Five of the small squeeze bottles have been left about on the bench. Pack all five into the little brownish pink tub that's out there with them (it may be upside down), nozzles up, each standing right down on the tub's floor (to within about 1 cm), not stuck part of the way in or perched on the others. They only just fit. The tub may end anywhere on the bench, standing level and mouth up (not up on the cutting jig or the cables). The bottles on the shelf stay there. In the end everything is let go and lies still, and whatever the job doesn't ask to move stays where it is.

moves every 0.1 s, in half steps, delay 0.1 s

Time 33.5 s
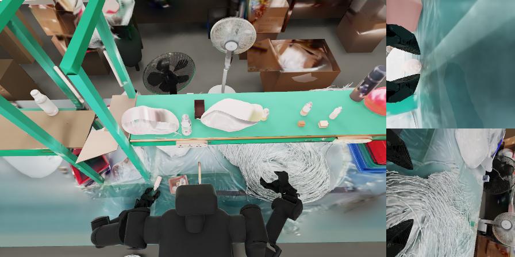C558 R611843374472559576593498536095e573800260 L424897366525565572405500532041e386782279

L496502504502500502461
L496500502502500500472
L496500500500500500481
L496500500500500500481
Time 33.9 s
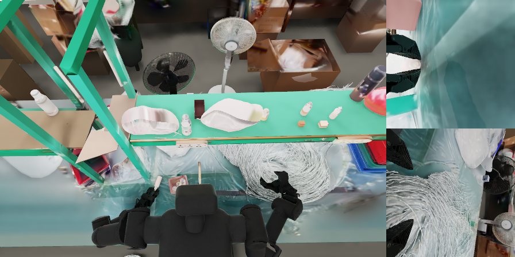C558 R611843374472559576593498536095e573800260 L424897366524565572405500532020e387783280

L496500500500498500481
L496500500
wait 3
L498490500
L500480500498498502490
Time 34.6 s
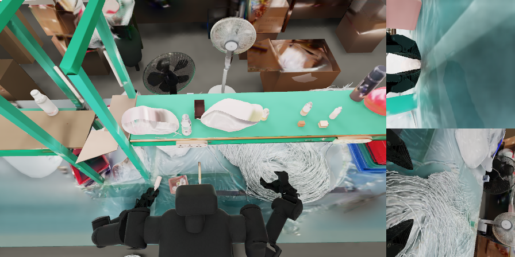C558 R611843374472559576593498536095e573800260 L423897366524565572405500531020e386782280

L502462500492490502490
L508446502488484503490
L520432503478470503490
L528428505468456503490
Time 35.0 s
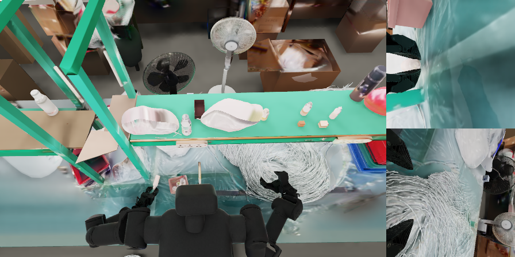C558 R611843374472559576593498536095e573800260 L422890365513571569402499520020e381776280

L545422514466454500490
L545426518466452496490
L543432520468450491490
L545436522467450489490
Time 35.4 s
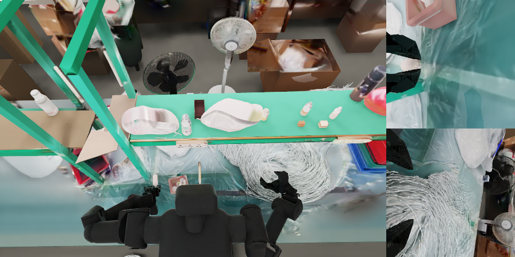C558 R611843374472559576593498536095e573800260 L427878364491588547401499483020e380774286

L543440520465446486490
L545440522467444481490
L541442522469442477490
L541446520471442475490e545536528
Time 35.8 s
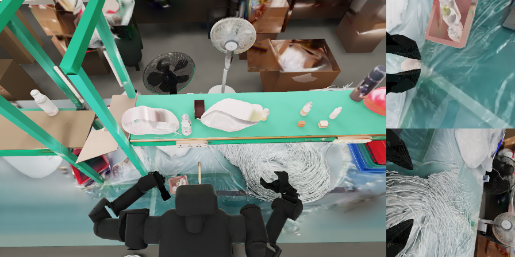C558 R611843374472559576593498536095e573800260 L436867365488598516416499446020e387780293

L541448518473442471490e539530520
L545452514474442467490
L539452516478442465490
L541454514482440463490
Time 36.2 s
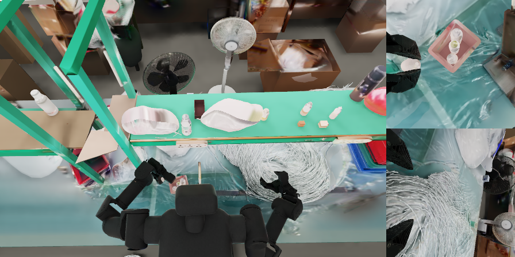C558 R611843374472559576593498536095e573800260 L444857367508600494445499416020e394786297

L539456510486440461490
L542458506488442459490e497506472
L540462506494442456490e494508458
L532464507498442460490
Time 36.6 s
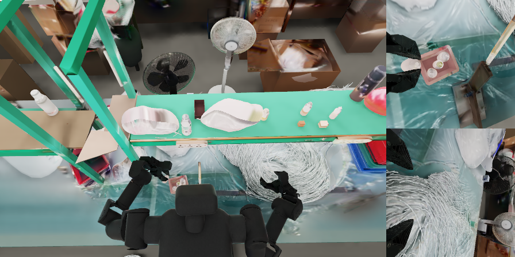C558 R611843374472559576593498536095e573800260 L453848370540592494486500401020e397789293

L530476503500448462490
L530484501502454466490
L518500497501470478490
L512512495501484486490
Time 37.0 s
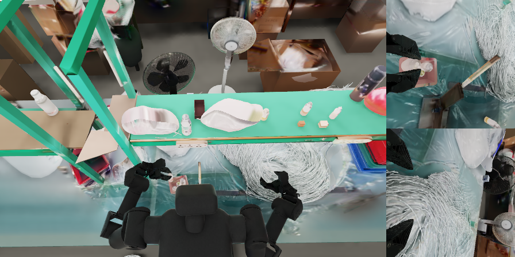C558 R611843374472559576593498536095e573800260 L458843372560579513521500402021e401794281

L504510500502492494490
L502506498
hold
hold
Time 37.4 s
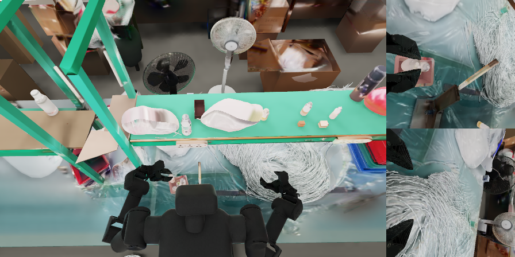C558 R611843374472559576593498536095e573800260 L459845371562577516526499403021e403796277

hold
L502520504
L502542506
L502552502
L504550500
L504550498
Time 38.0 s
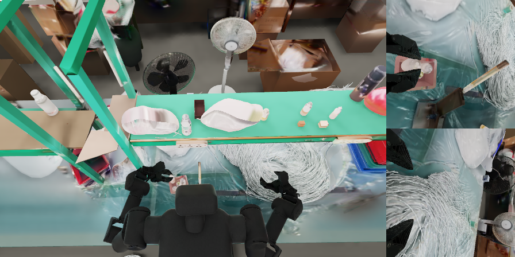C558 R611843374472559576593498536095e573800260 L459852372562577517526500404021e404796277

L504550498
L504554496
L504558498
L504560496
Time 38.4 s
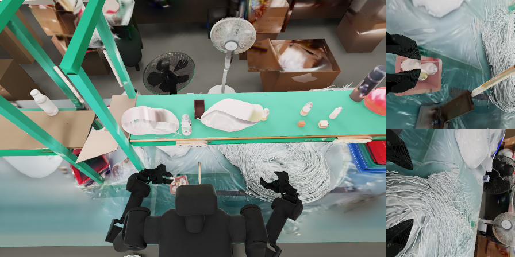C558 R611843374472559576593498536095e573800260 L459863372562577517526500404021e406797277

L504556498
L506544498
L504534498
L504520500
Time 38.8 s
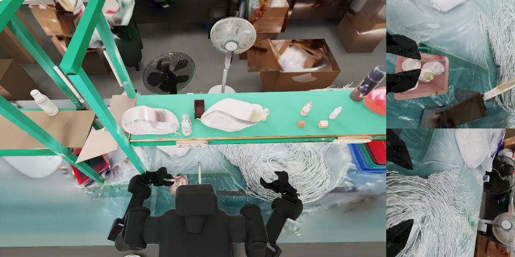C558 R611843374472559576593498536095e573800260 L459873372562577517526500404021e408798278

L504512500
L504504500
hold
hold
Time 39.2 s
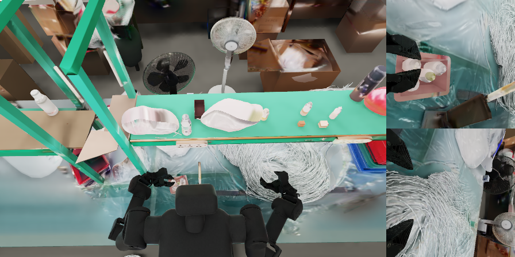C558 R611843374472559576593498536095e573800260 L460875372562577517526499404021e409799279

hold
R500500500500500502500 L502498500500502500514
R500500500498500504500 L502498500500502500511
Re527488485 L500500500500500500509
Re533484478
R499506484494492498500 L496486498
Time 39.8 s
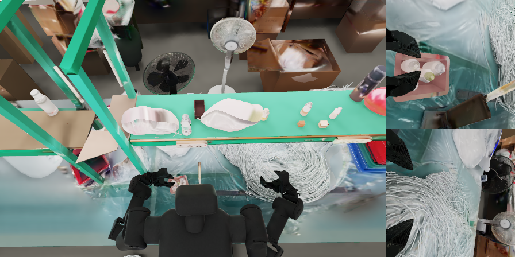C558 R611843375471558576594499535095e576799259 L460875372562576516526500403029e408798279

R495502480492486498500 L492472496
R493498444484468493500 L467442485502500500505
R490500410477454487500e588442448 L447424470502500500505
R494502376473444479480e593424434 L409434446500500500514
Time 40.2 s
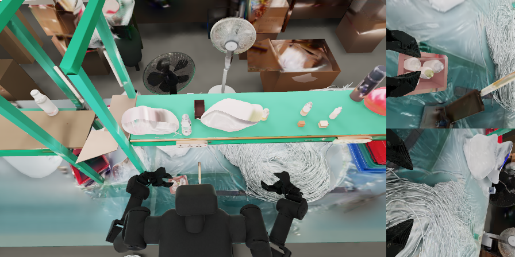C558 R609843367462565565586500551095e583794255 L457867370563576516526499403032e405796275

R487506354469434475480 L388454425500500500512
R487508352471432471470 L372478412500498504514
R488506360477432469478 L374488406498498502509
R484508371480434467488 L371498404498498502506
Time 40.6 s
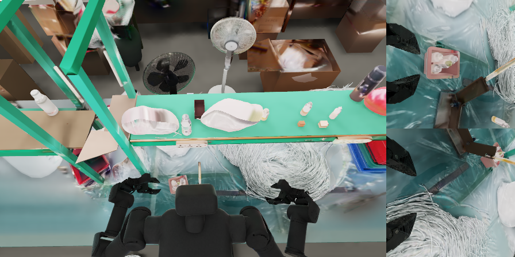C558 R607844339454583531554499584071e597780243 L436858356563575517525500403046e395788261

R480510379482434467495 L367504404
R475512391488432466500 L382506411
R475514399492432466500e520420453 L392506423
R472516413499432468500e512426455 L426504447
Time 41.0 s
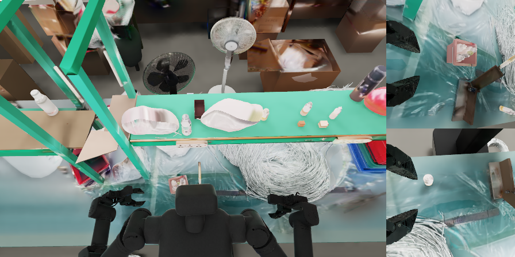C558 R605846316472596503507499600063e601767233 L413858338563576517525501403050e390779249

R468518421503432468500 L450504466
R463522440507434472500 L479500485
R458526448511434473500 L490500496
R458528466515436477500
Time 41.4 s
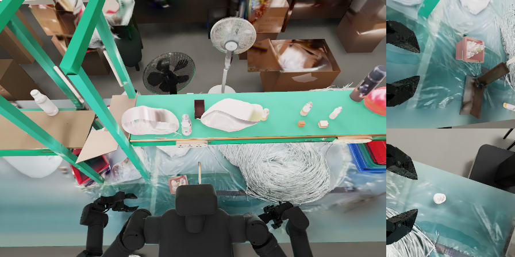C558 R604850303501600499459501591063e600757224 L405859332562576517526500403050e390777246

R455530474515440483500
R457530490516448489500
R456532498516452493500
R460534506514460497500
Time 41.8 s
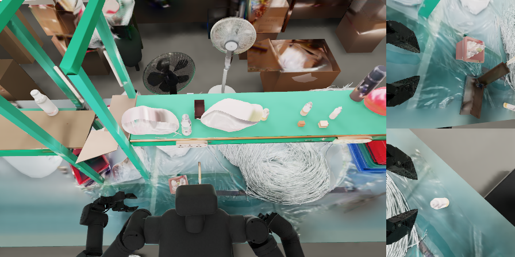C558 R602856300518597515426503567063e595752218 L405858332562576517526500403050e389776246

R460534508512468499500
R466532508508480504500
R466530504504488508500
R474520501502494508500
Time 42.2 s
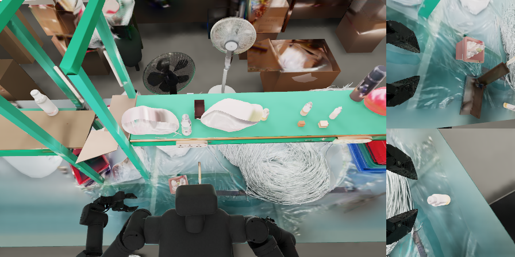C558 R600861302520595526414504551063e594751217 L405858332562576517526500403050e389776246

R474508501500498510500
R476504501500500510500
R478504501500500508500
R478504499500500508500
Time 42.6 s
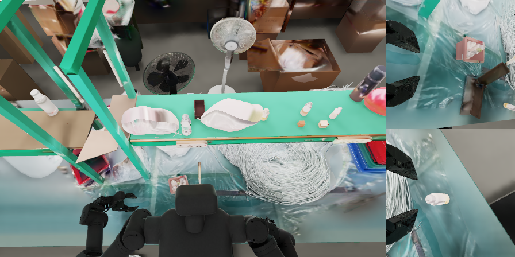C558 R600863302519594526413504550063e594752217 L405858332562576517526500403050e389776246

R476504499500500510500
R484502499500498506500
R492502498
R494500498
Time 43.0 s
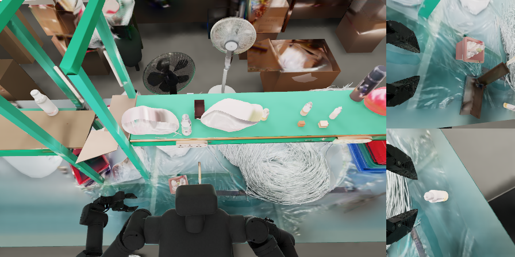C558 R598863302516595527413501549063e594752217 L405858332562576517526500403050e389776246

R496500500
hold
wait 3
R500516508500500500494
R501534514500500500494
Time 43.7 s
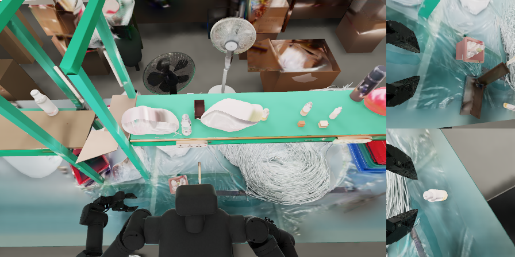C558 R597864302516595527413500549062e595752218 L405858332562576517526500403050e389776246

R503550518500500500486
R505556518500500500489
R503548514500500500487
R502538510500500500491
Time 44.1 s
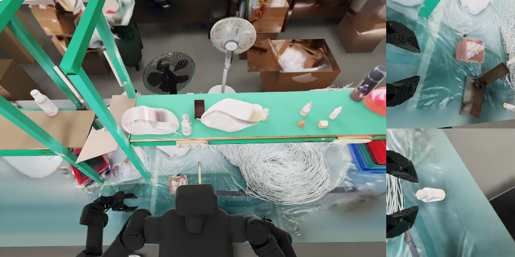C558 R598873304516595526413501549050e595758221 L405858332562576517526500403050e389776246

R500524506500500500488
R502514504500502500492
R500506504500500500460
R500504502500500500461
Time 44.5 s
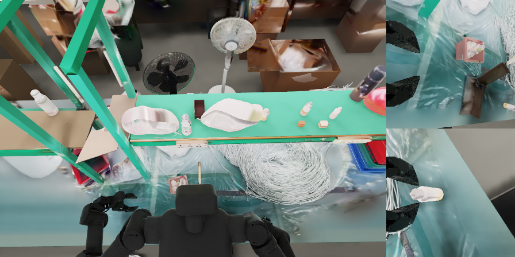C558 R598877305516595526413501549034e595762223 L405858332562576517526500403050e389776246

R500502500500500500471
R500502500500500500479
R500502500500500500478
R500502500500500500478
R498486500
R496472498500496500490
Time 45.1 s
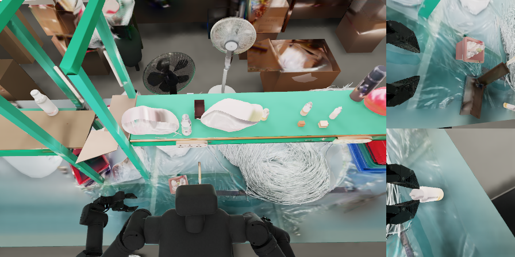C558 R598877306516595526413501549023e596761223 L405858332562576517526500403050e389776246

R468444497500486500490
R442426495500476500490
R406418496500468500490
R388418497498464500490
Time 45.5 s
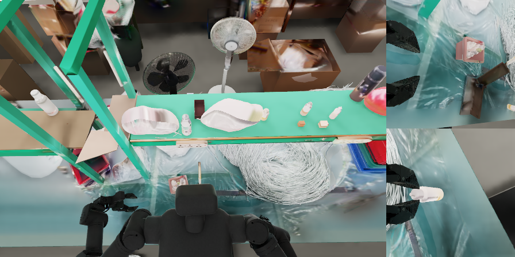C558 R590866306513595528408501539023e598756222 L405858332562576517526500403050e389776246

R370422508500462502490
R367428518500462502490
R363438528500464502490
R362440542504462502490
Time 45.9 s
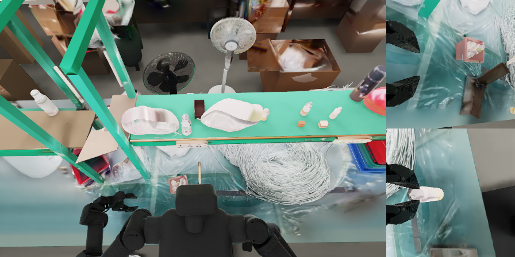C558 R565852306506596528401502515023e602756226 L405858332562576517526500403050e389776246

R366446554506464502490
R375452560506466504490
R379460570506466504490
R383466573506468502490
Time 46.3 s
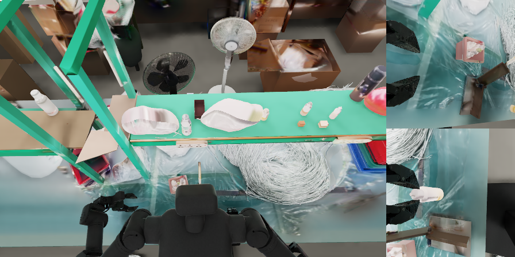C558 R540843312499596528400501491023e601776244 L405858332562576517526500403050e389776246

R397472571508472504490
R413478564506478504490e468554624
R428484553504480502490e477534619
R434486553504480500490
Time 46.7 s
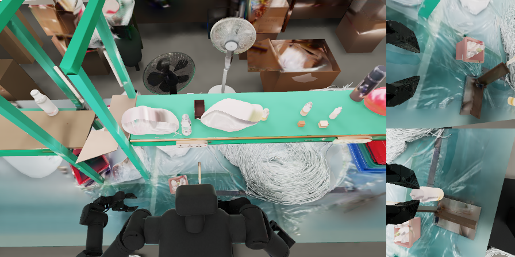C558 R521839323492596528404500474023e592792268 L405858332562576517526500403050e389776246

R419488566504476500490
R401488579504472500490e460498670
R394490599506466500490
R389494609506464500490
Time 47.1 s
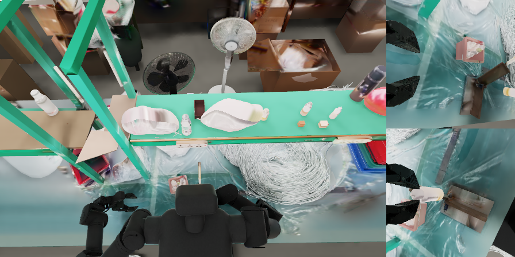C558 R505838334487596526410499457023e585794295 L405858332562576517526500403050e389776246

R391504615506466500490
R393508615504468500490e418442640
R413516604504472500490e433434619
R435518603508474498490
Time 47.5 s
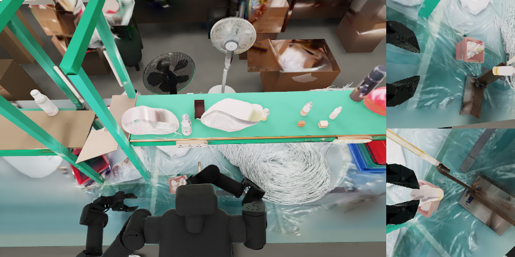C558 R483841354480595522422498437023e569789320 L405858332562576517526500403050e389776246

R461522562504484498490
R479518531502492500490
R492512506e501484516
Re505484514
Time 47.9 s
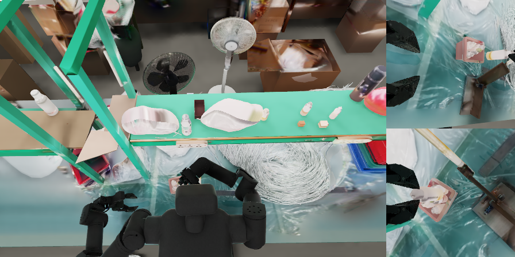C558 R476846364478595522429500429023e561782330 L405858332562576517526500403050e389776246

R502496504
R500496502
hold
hold
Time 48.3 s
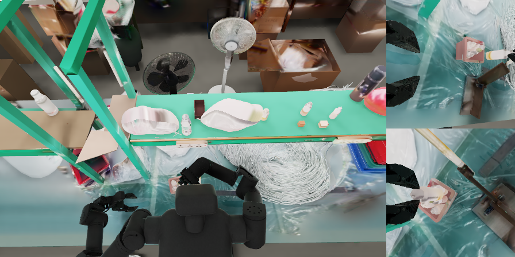C558 R476846365478595522430501429023e562781331 L405858332562576517526500403050e389776246

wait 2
R494504502
R490508506
R492524504
R498538500e500494504
R500548496e502496504
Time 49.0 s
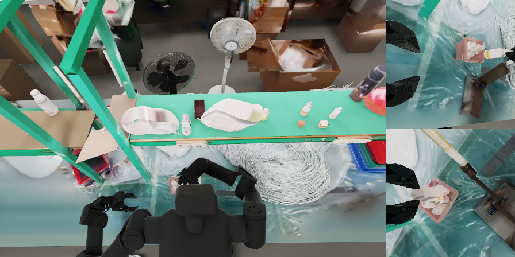C558 R474848366478595523430500429023e561781331 L405858332562576517526500403050e389776246

R506552502
R504550502
R504550496
R500556494
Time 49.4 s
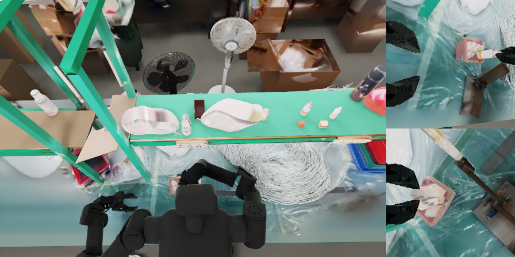C558 R475858366478595523430501429023e561781331 L405858332562576517526500403050e389776246

R500564496
R500564496
R500560496e488500501
R500546496e490498502
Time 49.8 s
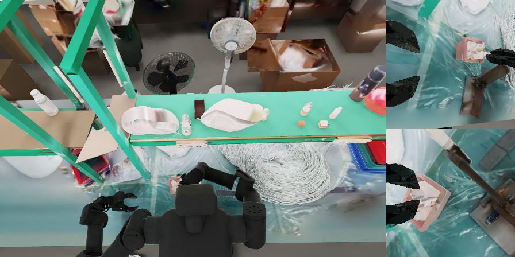C558 R474870366478595522430500429023e560783330 L405858332562576517526500403050e389776246

R504534500
R500520502
R500512500
R500506498
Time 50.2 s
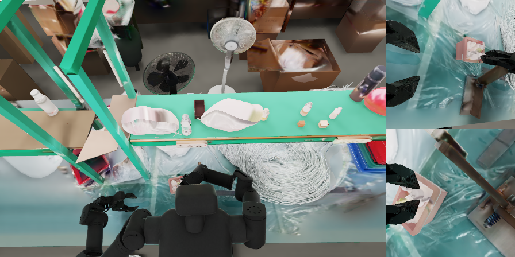C558 R475875366478595522430501429023e559783330 L405858332562576517526500403050e389776246

R500504498
R500504498
R500504498
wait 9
R502502498498500498514
R502502498498500498510
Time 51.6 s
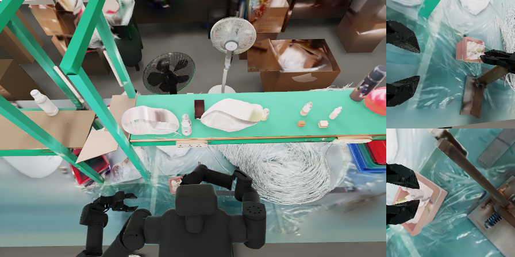C558 R474876366478595523430501429023e559783330 L405858332562576517526500403050e389776246

R502502498500500500508
hold
R500482500
R500468500
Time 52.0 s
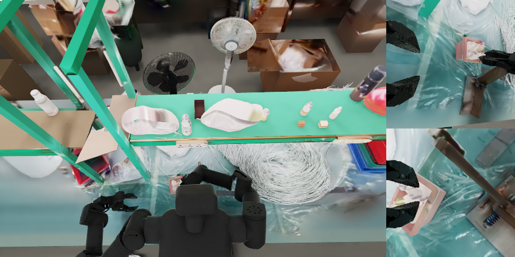C558 R475876365479595522430501429031e559783330 L405858332562576517526500403050e389776246

R502428498500500500506
R506398494500500500506
R497388482502500502515
R496396464504500502512e524488507
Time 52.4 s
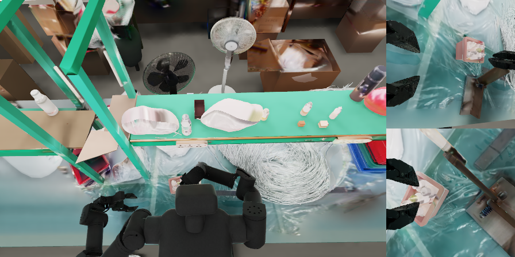C558 R476861362480596521430501429036e562782331 L405858332562576517526500403050e389776246

R492428460502500502512e518492505
R497458474502498502507
R500484490
R500494498
